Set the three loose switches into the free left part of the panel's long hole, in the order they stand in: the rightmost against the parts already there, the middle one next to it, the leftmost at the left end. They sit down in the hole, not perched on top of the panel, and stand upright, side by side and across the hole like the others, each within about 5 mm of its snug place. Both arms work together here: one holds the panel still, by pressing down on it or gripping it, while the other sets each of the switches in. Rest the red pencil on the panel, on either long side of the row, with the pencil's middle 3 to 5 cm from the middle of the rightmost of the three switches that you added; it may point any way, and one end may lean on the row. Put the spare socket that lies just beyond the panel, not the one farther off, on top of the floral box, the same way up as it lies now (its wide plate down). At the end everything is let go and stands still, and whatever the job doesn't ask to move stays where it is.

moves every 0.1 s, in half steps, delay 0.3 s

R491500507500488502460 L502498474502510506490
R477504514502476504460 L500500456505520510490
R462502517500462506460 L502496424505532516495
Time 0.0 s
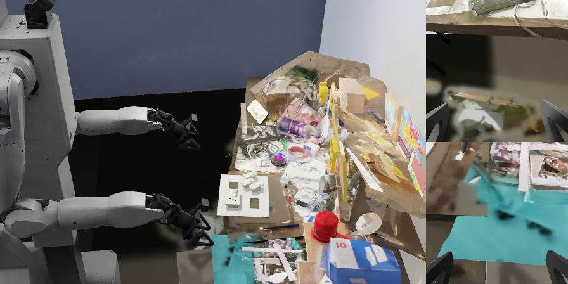C534 R500814563579561499510487401090e349782558 L488816710576563515506515401089e339782691 E500547

R453502508497458508475 L504488424508536519500
R451504512497452508492 L509484420510538519500
R453502514497452508500 L511482419511540517500
R453500514497452508500 L511484419508540519500
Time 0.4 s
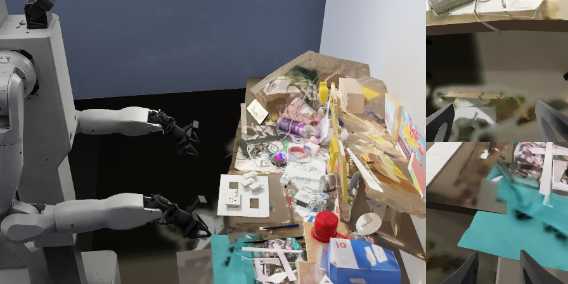C534 R495814570574564521536489408032e348779544 L488817690569572497480515403079e343781698 E500547

R455498514499452508500 L513484421510540519500
R455500514499452508500 L514484423511538517500
R455496514497454508500e525460418 L513484421510536521500e551522374
R461490513498454506500e530468424 L507488390506540525500e560524382
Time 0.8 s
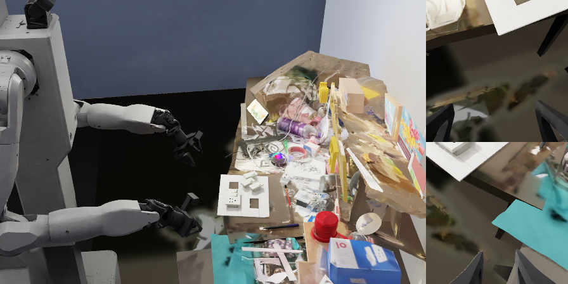C534 R487814575562566542563490423031e348773527 L488814672558580482453515413079e351779704 E500547

R464492517500452504500 L500494354504550530500e583510420
R462498517500452506500 L504492352506552531500e602490456
R460500517499454508500 L519478369508550525500e616476479
R469498512500462506500 L524478404507542517500e602474484
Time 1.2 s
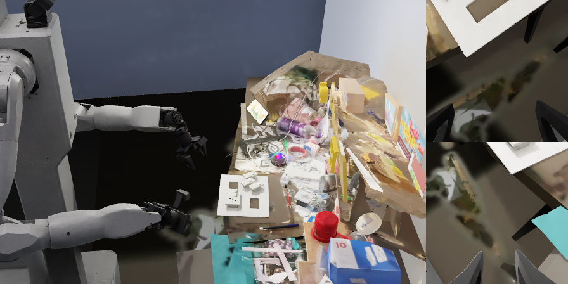C534 R476813582537569562588495452031e354765513 L488814653538588473429509430079e364778695 E500547

R479498508500468504500 L522488428507534515500e582476481
R484500505498476502500 L516496457505520510500
R488502503498482502500 L508502471503512506500
R492502499500492502500 L501508488504506502500e508502481
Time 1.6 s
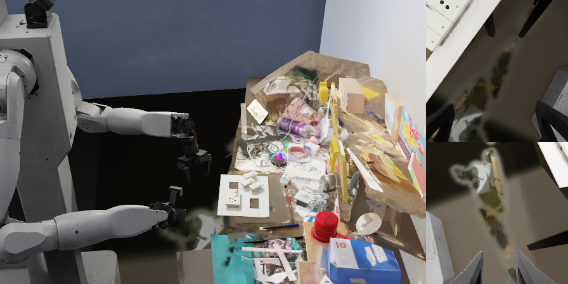C534 R470812586517570569597499477031e360760507 L491809634519593468412502452079e379775690 E500547

R496504498 L502512502e497506484
R496506496 L500510504
R496506496 L496512504
R496506496 L497514508
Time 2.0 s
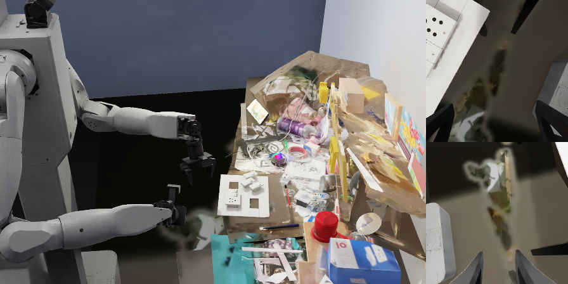C534 R469812587513570570599499483031e363759506 L492808630516594469410501456079e384773687 E500547

R496506498 L497514508
R498506498 L498512506
R500504498 L498508504
L500504502
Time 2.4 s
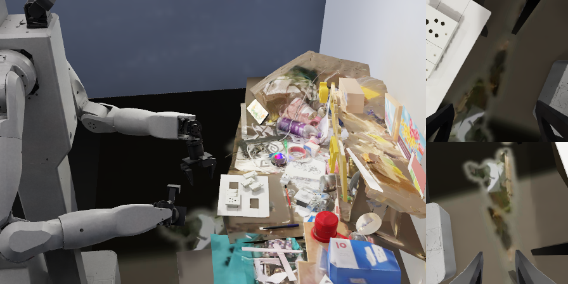C534 R469812587513570570598499483031e363759506 L492809630516594469410501456079e383773686 E500547

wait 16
B505499501
B510498502
B515497503
B518497504
B519496504
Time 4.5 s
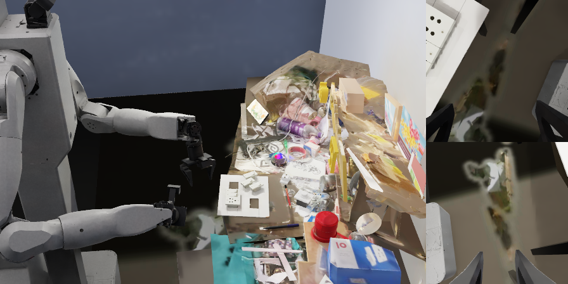C534 R469812587513570570598499483031e364759506 L491809630516594469410500456079e384773686 E500547

B519496504
B519496504
B519495504
B520495504
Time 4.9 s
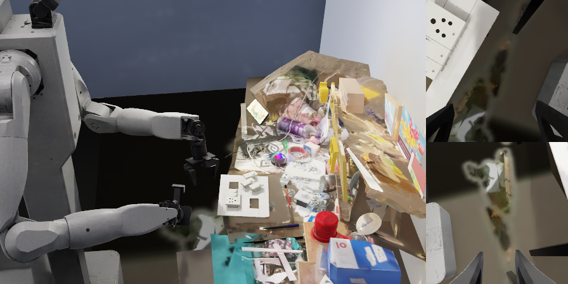C534 R474812587512570570599499484031e369759506 L496809631516594469410500455079e387773686 E500547

B520495503
B520496504
B520496504
B519496504
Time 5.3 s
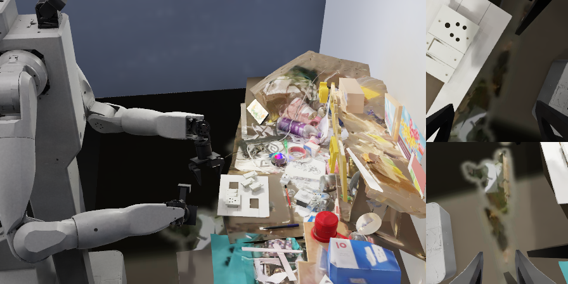C534 R480812588512570570599499484031e375759506 L501809632516594469411500455079e392773686 E500547

B519496504
B519495504
B519495504
B519495504
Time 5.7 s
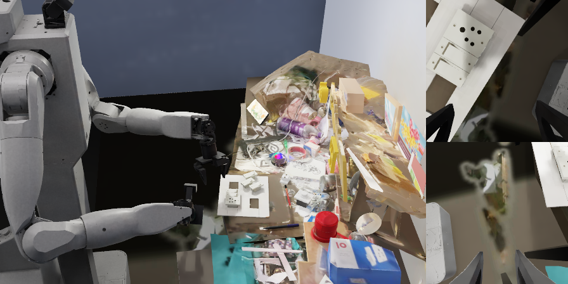C534 R484812588511570570599499485031e380759506 L505809633516594469411500454079e396773686 E500547

B519495504
B519496503
B520496503
B520496504
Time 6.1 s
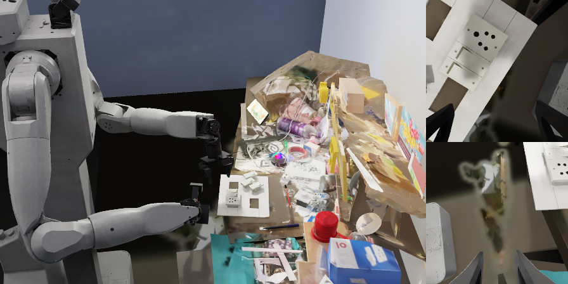C534 R489812589510570570599499486031e386759505 L510809633517594470412500453079e400773686 E500547

B520496504
B520495504
B519495504
B519495504
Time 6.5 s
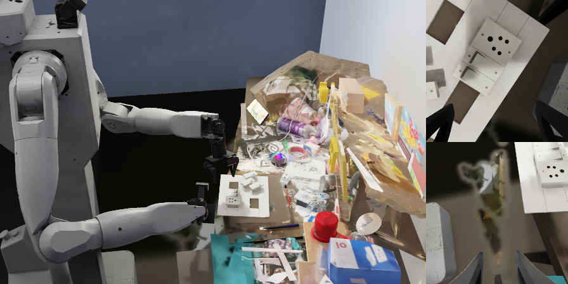C534 R495812590510570570599499487031e392759505 L515809634517594470412500453079e405773686 E500547

B519496504
B519496504
B519496504
B519496504
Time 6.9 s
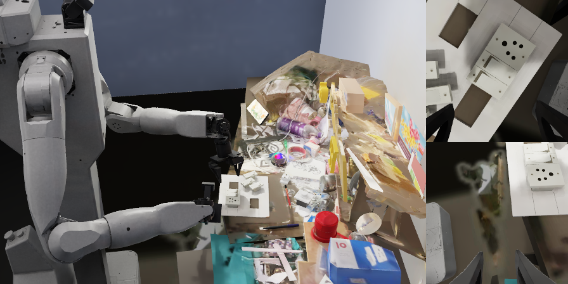C534 R500812590509570570599499488031e398759505 L520809635517594470412500452079e410773686 E500547

B519495504
B520495504
B520495504
B520495503
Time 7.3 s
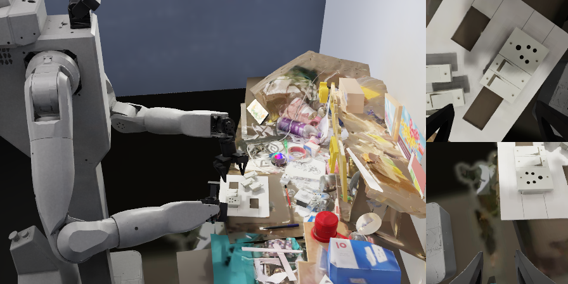C534 R505812591509570571599499488031e404759505 L525809636517594470413500451079e414773686 E500547

B520496503
B519496504
B519496504
B519496504
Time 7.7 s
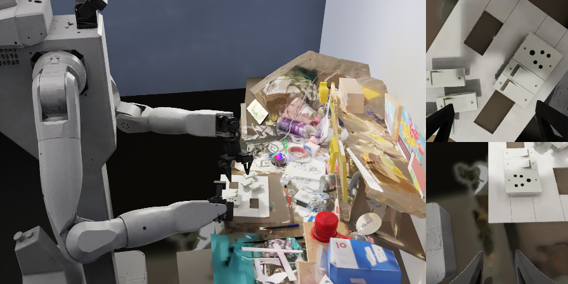C534 R510812592508570571599499489031e410759505 L530809637517594470413500451079e418773686 E500547

B519495504
B519495504
B519495504
B519495504
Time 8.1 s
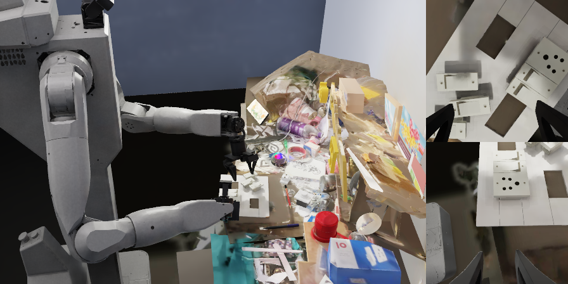C534 R515812593508570571599499490031e416759505 L534809638518594470413500450079e423773686 E500547

B519496504
B520496504
B520496503
B520496503
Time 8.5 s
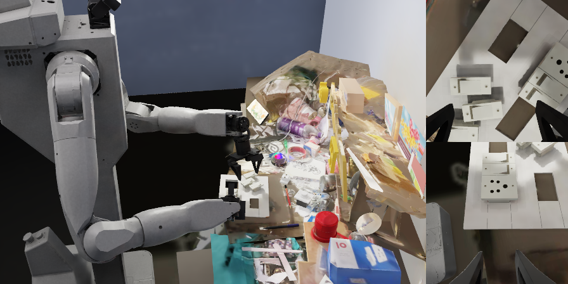C534 R520812593507570571600499491031e421759505 L539809639518594470414500449079e426773686 E500547

B515496503
B509497502
B505498501
hold
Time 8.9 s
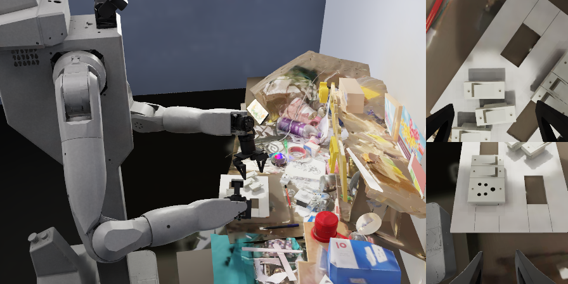C534 R525812594507570571600499491031e426759505 L543809640518594471414500449079e430773686 E500547

hold
R498504500
hold
L508522499
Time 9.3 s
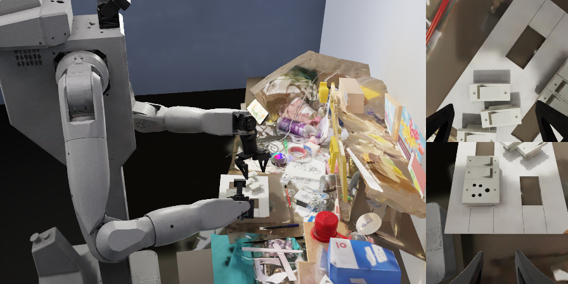C534 R526812594507570571600499491031e427759505 L544809640518594471414500449079e432773686 E500547

L512538500498498502500
L514544500
L507528493e496508453
L501524492e492510452
L496524487
L492526485
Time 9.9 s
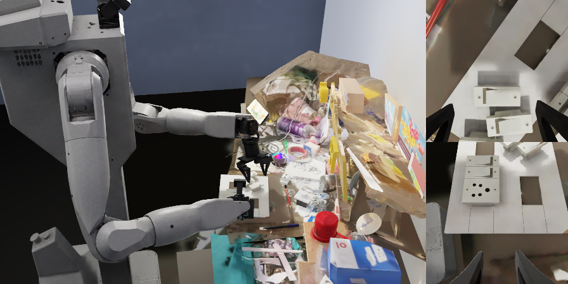C534 R526812594507570571600499491031e427759505 L548815643519594471415501447079e432774682 E500547

L497518495
L498514498e494506475
L500516500e493506472
L497522493
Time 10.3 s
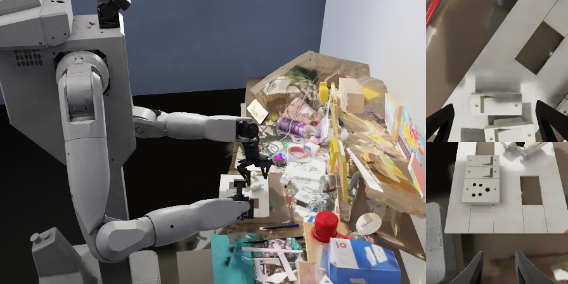C534 R526812594507570571600499491031e427759505 L547818641518594470415500448079e431774677 E500547

L492524486
L495516493
L498508498
L500504498
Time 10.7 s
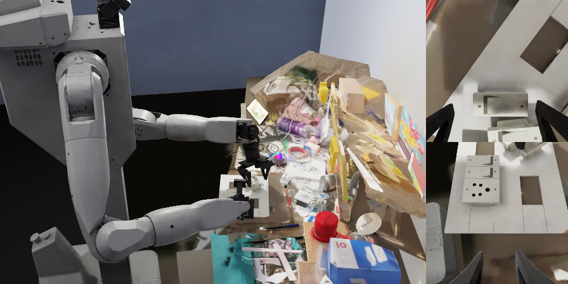C534 R526812594507570571600499491031e427759505 L547821641518594470415500448079e430774675 E500547

L500504498
L500504498
L500504498
L500504500
hold
hold
L500504500
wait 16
L500506500500500500489
L500510500500500500489
L500508500500500500493
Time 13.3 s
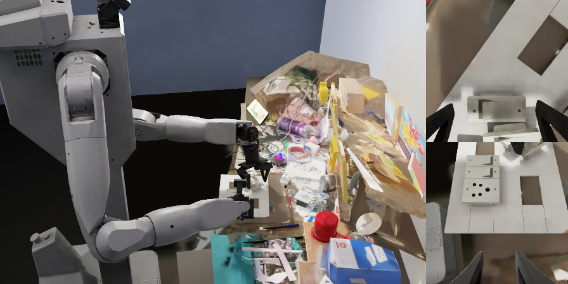C534 R526812594507570571600499491031e427759505 L547821641518594470415499448079e430775674 E500547

L500504500
hold
hold
hold
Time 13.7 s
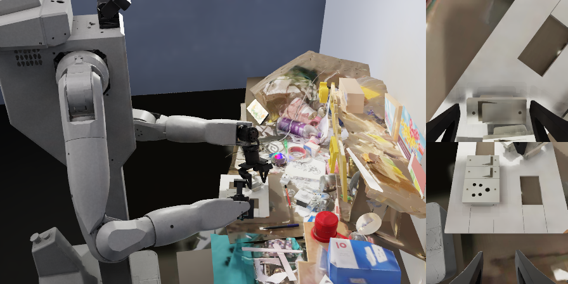C534 R526812594507570571600499491031e427759505 L547822640518594470415499448067e430775674 E500547

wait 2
L500504500
L498504500
hold
L500504500
L500504500
hold
L500502500500500500476
L500504500500500500476
L500504500500500500488
L500502500500500500490
L500502500500500500490
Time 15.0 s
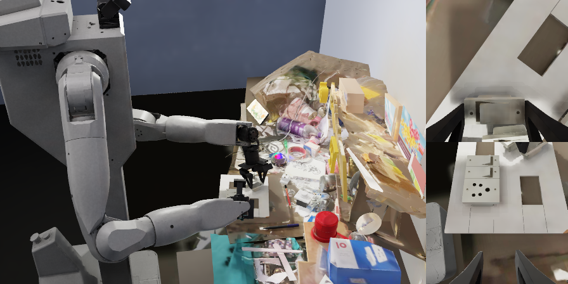C534 R526812594507570571600499491031e427759505 L547822641518594470415499448055e430775674 E500547

L500504500500500500490
L500474502
L500442500
L502450502
L495468507503514496490
L474486510502528498490
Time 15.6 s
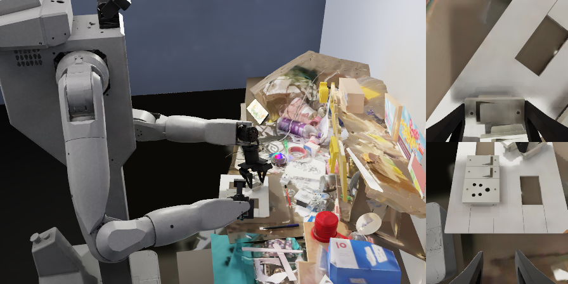C534 R526812594507570571600499491031e427759505 L545819639516594469415497448055e430775675 E500547

R502522523 L461496512502534500490e487508538
R506540548 L463498514502530500490e488506536
R504540549 L472500507502522500490
R504534560 L473502505502522500490
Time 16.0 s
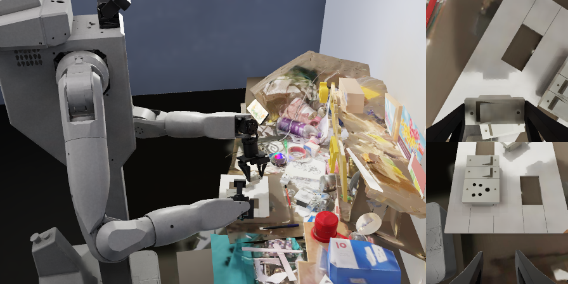C534 R526813594506571570600500491031e428760507 L542812640513593467408499461055e431774679 E500547

R511538557 L469502505502526498490
R513534543 L473502505500522500490
R506520523 L468506507500524500490e496496556
R503512507 L462508506502532500490e499494567
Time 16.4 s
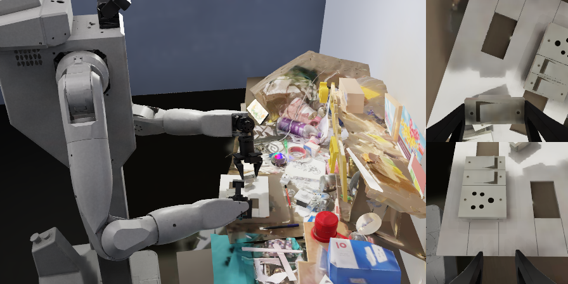C534 R526822604506571570600500491031e429764513 L537811640508594466402500478055e429775685 E500547

R505512495 L459512517504536499490
R503514492 L469508525504532499490
R503510494 L480504513502520498490e504490547
R503510494 L486514500502508500490e505492539
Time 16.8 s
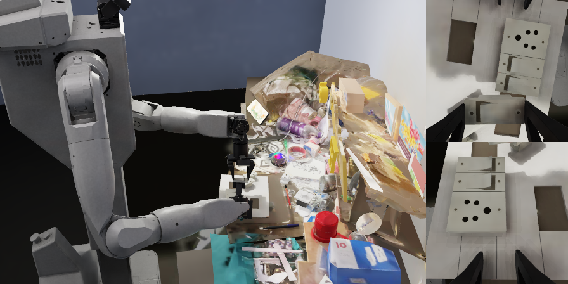C534 R526825607505570571600501492031e430766516 L529813639500594465400499499055e428774693 E500547

R503512492 L497520504
R501514492 L501522508
R501512492 L498516502
R503514492 L496516499e504496523
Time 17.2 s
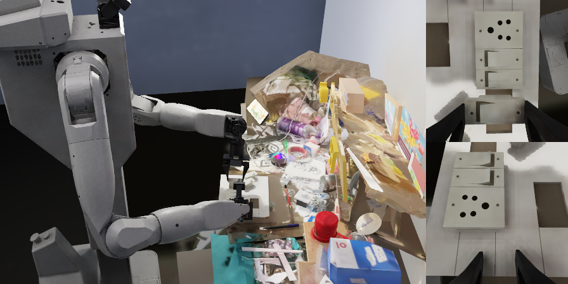C534 R526825607505569572600500493031e430766516 L525815639497594465400500509055e428773699 E500547

R504514490 L496516499e505494527
R504516489 L493520507
R504518489 L502516513
R502518488 L499518506
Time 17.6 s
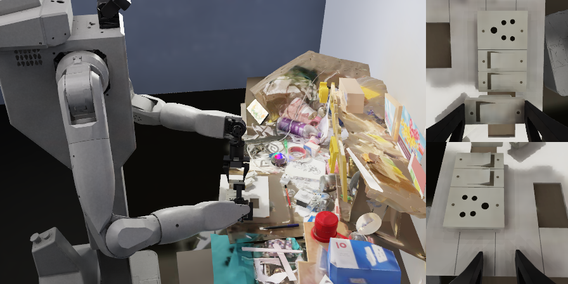C534 R527825607505569572600500493031e430766516 L524817637496593465400499510055e428772701 E500547

R502518488 L497516504e502498514
R502518488 L499510504e504498515
R502518488 L497508506
R502518488 L505502509
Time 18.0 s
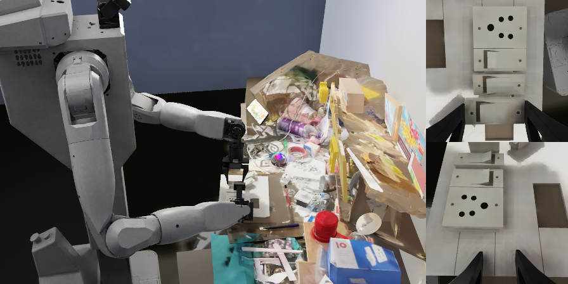C534 R527825607505568573600500493031e430766516 L524819638497594465400500508055e428772703 E500547

R502518488 L503502507
R502518488 L501504506
R502516488 L501504504
R502516490 L501504504
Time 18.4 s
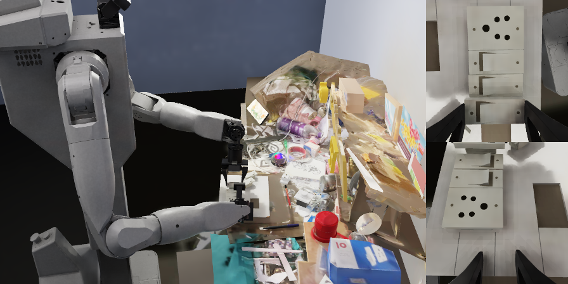C534 R527825607506568573600499493031e430766516 L523819638496594465400499509055e428772704 E500547

R502516490
R502516490
R502516490
R502514490
R502514490
R502516490 L498510500
R502516490 L498516502
R502516490 L498516502
R502514490 L496516501
R502514490 L496518499e500500512
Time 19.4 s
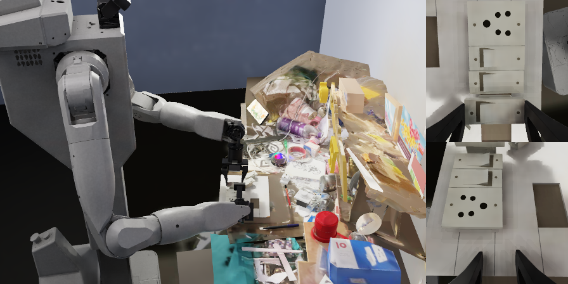C534 R527825607506568573600499493031e430766516 L524820639497594466400499508055e428771704 E500547

R502516490 L496520499e500500514
R502516490 L494516501
R502514490 L499506496
R502514490 L499504496
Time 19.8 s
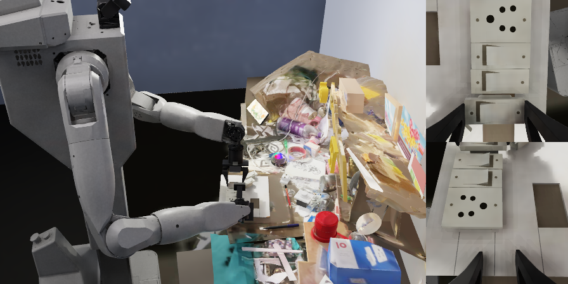C534 R527825607506568573600499493031e430766516 L523823639496594465400499508055e428771705 E500547

R502516490 L499504496
R502516490 L499504496
R502516490 L499504496
R502514490 L501504496
R502514490 L500504498
R502516490 L500504498
R502516490 L498504500
R502516490 L498504500
R502514490 L498504500
R502516490 L500504498
R502516490
R502516490
R502514490
R502516490
R502516490
R502516490
R502514490
R502514490
R502516490
R502516490
R502516490
R502514490
R502514490
R502516490
R502516490 L500504498
R502516490 L501504496
R502516490 L501504496
R502516490 L500504498
R502514490 L500504500
R502514490 L500504500
R502516490
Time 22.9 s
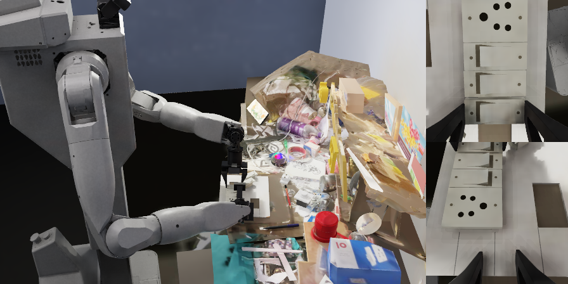C534 R527825607506568573600499493031e430766516 L524823639497594466400500508055e428771705 E500547

R502516490
R502516490
R502514490
R502516490
R502516490
R501514492
R502516490
R502516490
R502514490 L499502496
R502516490 L499500494
R501514492 L499500494
R500516490 L499500496
R502516490 L497502495
R502514490 L497502495
R501516492 L497502495
R501516492
R502514490
R500514490
R501516492 L498502500498498500514
R502516490 L500502500498498500512
R499516492 L500504502500500500509
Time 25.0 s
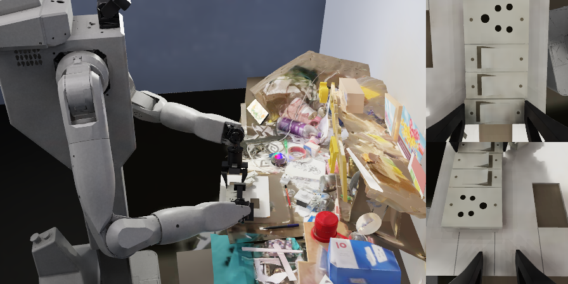C534 R527825606506568573600499493031e430766516 L524823638497594466400500508055e428771705 E500547

R499516492
R502514490
R502514490
R500516490 L506478501
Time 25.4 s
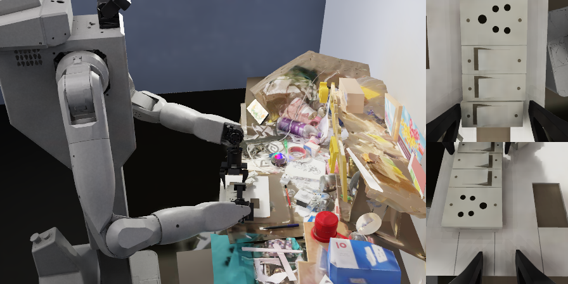C534 R527825606506568573600499493031e430766516 L523824638497594466400499508065e428771705 E500547

R501514492 L510452500
R501516492 L519452507500482500500
R502516490 L531466518500466498500
R500516490 L527486523500460498500e493504507
R499514492 L517498517500460500500e486508500
R501514492 L515504517500462502500
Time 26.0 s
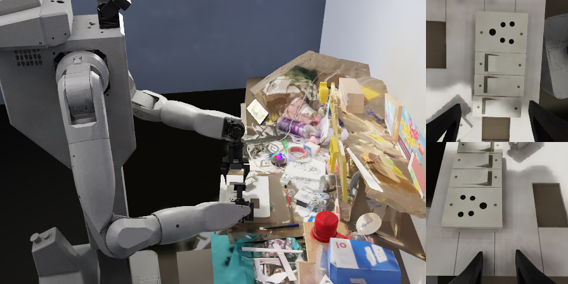C534 R527825606506568573600499493031e430766516 L527814639501594465400500496065e429771705 E500547

R502516490 L523504518500460500500
R499516492 L528504517500460500500
R499516492 L523504506498462500500e481526442
R502514490 L521506506498464500500e479526432
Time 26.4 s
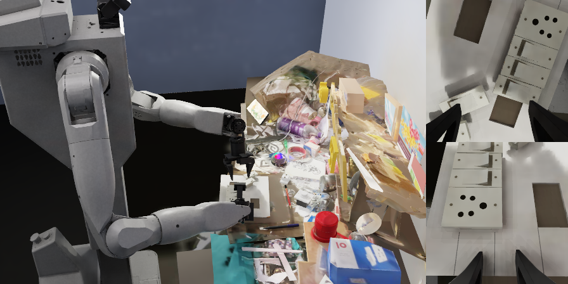C534 R527825606506568573600499493031e430766516 L532814645511594468405500467065e427772703 E500547

R502514490 L514508498498466502500
R499516492 L506508491495476503500
R500516490 L507512497498488502500e489516447
R501514492 L506516503e489514447
